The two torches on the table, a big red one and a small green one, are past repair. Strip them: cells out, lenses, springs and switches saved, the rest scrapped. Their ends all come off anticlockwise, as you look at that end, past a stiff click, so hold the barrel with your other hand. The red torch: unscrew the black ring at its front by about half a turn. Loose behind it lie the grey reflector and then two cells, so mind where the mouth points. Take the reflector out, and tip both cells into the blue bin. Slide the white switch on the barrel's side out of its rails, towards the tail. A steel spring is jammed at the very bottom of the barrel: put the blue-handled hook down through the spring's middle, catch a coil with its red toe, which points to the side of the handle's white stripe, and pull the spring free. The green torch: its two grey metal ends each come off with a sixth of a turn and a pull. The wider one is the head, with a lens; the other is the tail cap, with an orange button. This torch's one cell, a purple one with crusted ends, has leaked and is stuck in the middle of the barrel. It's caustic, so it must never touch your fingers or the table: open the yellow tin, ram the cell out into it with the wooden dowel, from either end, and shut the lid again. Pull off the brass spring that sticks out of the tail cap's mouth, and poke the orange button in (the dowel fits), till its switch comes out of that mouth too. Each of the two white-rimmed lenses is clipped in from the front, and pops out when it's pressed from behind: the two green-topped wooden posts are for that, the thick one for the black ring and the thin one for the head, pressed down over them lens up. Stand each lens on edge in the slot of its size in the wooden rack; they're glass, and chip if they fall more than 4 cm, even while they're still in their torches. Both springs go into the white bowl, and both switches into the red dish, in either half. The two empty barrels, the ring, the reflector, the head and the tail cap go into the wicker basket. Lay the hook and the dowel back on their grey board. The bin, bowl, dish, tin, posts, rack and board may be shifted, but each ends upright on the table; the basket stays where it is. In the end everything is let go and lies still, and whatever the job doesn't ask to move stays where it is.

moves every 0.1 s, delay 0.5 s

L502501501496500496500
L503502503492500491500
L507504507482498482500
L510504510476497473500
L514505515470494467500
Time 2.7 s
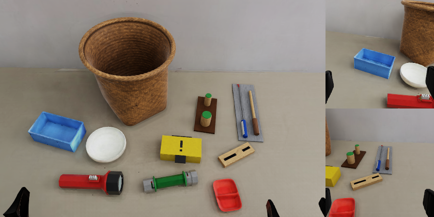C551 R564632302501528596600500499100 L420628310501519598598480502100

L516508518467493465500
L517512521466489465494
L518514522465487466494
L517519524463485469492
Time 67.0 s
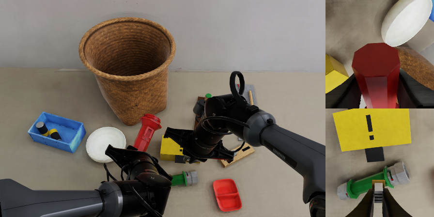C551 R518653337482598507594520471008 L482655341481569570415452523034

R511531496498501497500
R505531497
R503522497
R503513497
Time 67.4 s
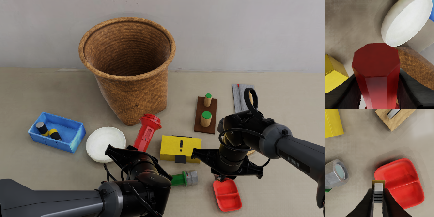C551 R536662329498600499595501469008 L482655341481569570415452523034

R502507497
R503506496
R503506496
R503506496
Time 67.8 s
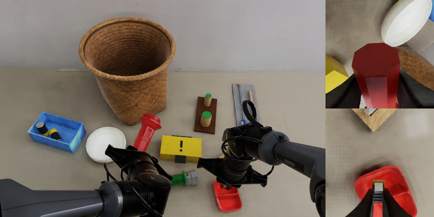C551 R540671328501600499595499469008 L482655341480568570415452523034

R502505496
R501503497
R501501498
hold
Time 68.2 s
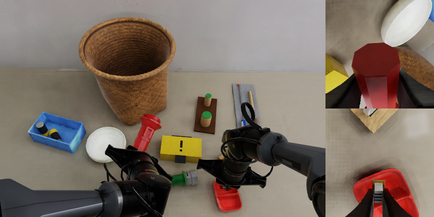C551 R540672328501600499595499469008 L482655341480568570415452523034

hold
R500500500500500500512
R500500500500500500512
R500491500500500500507
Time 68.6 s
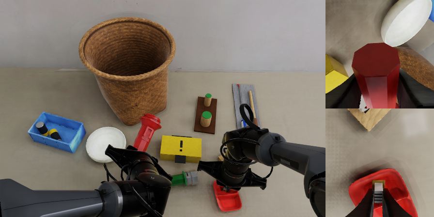C551 R541673327502600498595497468008 L482655341480568570415452523034

R500483500
R500471510503500501500
R500460521507501502500
R505463541513500502500
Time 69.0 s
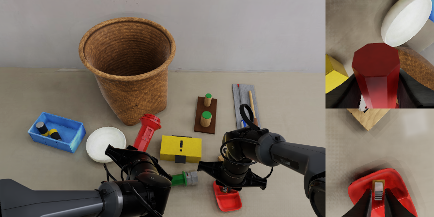C551 R541673327502600498595497468015 L482655341480568570415452523034

R511470555517498501500
R520479566519495499500
R526485572520492496500
R533492574520489494500
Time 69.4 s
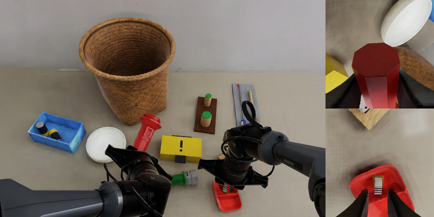C551 R541669328502600498595498468019 L482655341480568570415452523034

R537495573519487492500
R536501569517486492506
R535505565515487493506
R526507551512490495506
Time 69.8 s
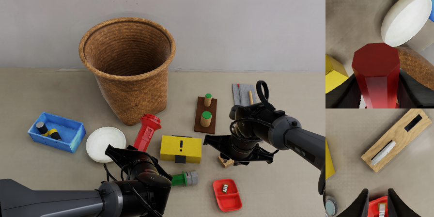C551 R545661344502599514595503470019 L482655341480568570415452523034

R518505538509493497500
R508500523506496499500
R503496515504498500500
R500493510504499501500
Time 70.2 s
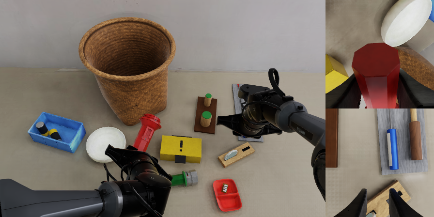C551 R557662365506595531598499482023 L482655341480568570415452523034

R500492509504500501500
R500493508503500501500
R500493507503500501500
R500494506
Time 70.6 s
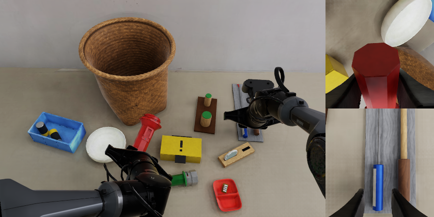C551 R564666374508592538599496490027 L482655341480568570415452523034

R500496504
R500497502
R500498501
hold
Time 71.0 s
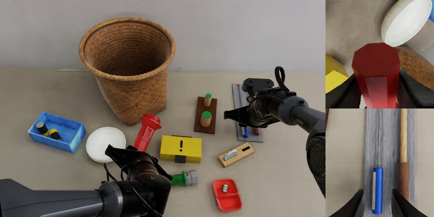C551 R564666375507592539599496490027 L482655341480568570415452523034

hold
R500506500
R500513500
R500522499
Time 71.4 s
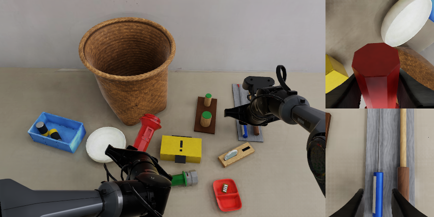C551 R564665376507591540599497490027 L482655341480568570415452523034

R500530497
R501529495
R501525495
R501516495
R501510495
R501507495
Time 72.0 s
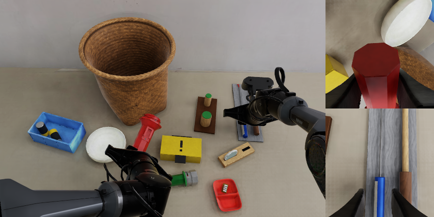C551 R563666378506590542600498491027 L482655341480569570415452523034

R501507495
R501507495498500499493
R501507495498500499493
R500506495498500499475
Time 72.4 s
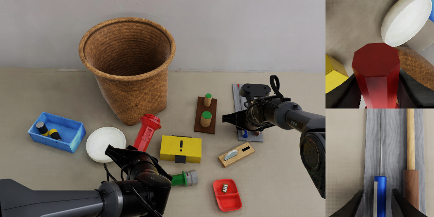C551 R563673378506591542599498490027 L482655341480569570415452523034

R499504497499500500479
R499502498499500500487
R499502498499500500487
R499502498499500500487
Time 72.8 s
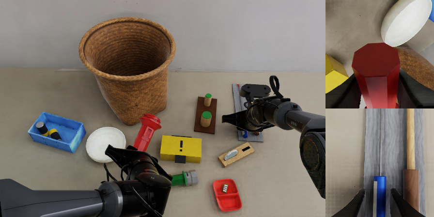C551 R564673377506591542599498490025 L482655341480569570415452523034

R499502498
R499502498
R499502498
R499502499
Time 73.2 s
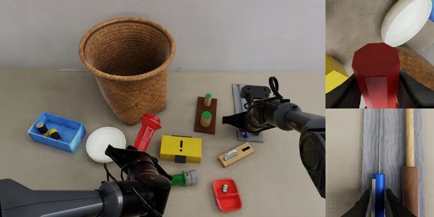C551 R564674377507591541599497490013 L482655341480569570415452523034

R500502499
R500502499
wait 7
L496501496498496495490
L493500492496492490490
L489501483491483480490
L487503477488476472490
L489504476487470466490
L493504478487466463490
L499501485490464462490
L503498491492463462490
L506494498494461463490
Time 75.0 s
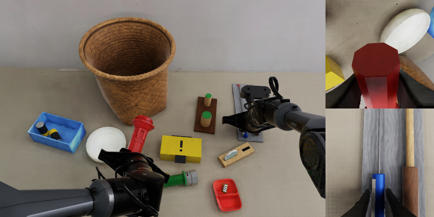C551 R564674377507591541599497490013 L479654337481575564408464515034

L507492503494460464490
L508490509495459465490
L509488512495458466490
L508487516495457467490
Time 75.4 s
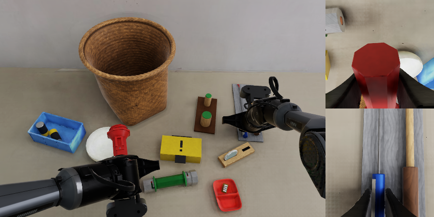C551 R564674377507591541599497490013 L476655330491588546402501478034

L508485519496457467490
L508485522495456467490
L507485523494455468490
L505487524493455469490
